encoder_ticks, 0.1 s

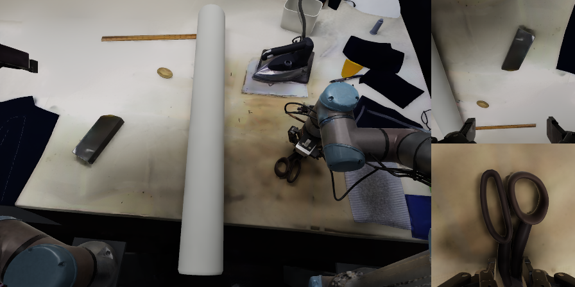R joints 93 -77 131 -144 -90 37, 416 -230 12, 0 0 -100, 56 83 0, 37. L joints 72 -127 113 -103 -82 -15, 373 442 429, 48 -1 -88, 1 100 -1, 88. Camera 73 -1 773, 42 8 -90, 9 -99 -5
3101,1169,3541,415,1029,2472,37,2868,607,3331,873,1112,1881,88

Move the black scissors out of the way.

3100,1153,3536,435,1029,2470,0,2868,607,3331,873,1112,1881,88
